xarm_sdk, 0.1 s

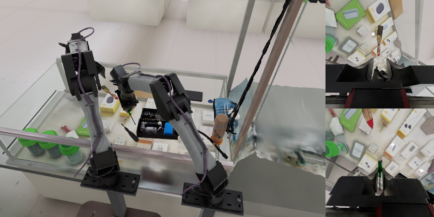R 367 230 21, 41 28 -87, 58 -81 0, 12. L 445 388 123, 47 6 -88, 78 -48 39, 41. Camera -370 -74 774, 71 13 -69, 18 -98 0
right.set_servo_cartesian([366.7, 230.0, 21.4, 179.7, -29.7, 35.7])
right.set_gripper_position(121)
left.set_servo_cartesian([445.5, 387.7, 122.8, 156.1, -16.2, 65.3])
left.set_gripper_position(400)

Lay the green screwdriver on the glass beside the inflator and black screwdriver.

right.set_servo_cartesian([366.8, 236.3, 18.5, 179.5, -30.0, 36.8])
right.set_gripper_position(0)
left.set_servo_cartesian([445.4, 388.5, 119.8, 156.5, -16.0, 65.1])
left.set_gripper_position(399)
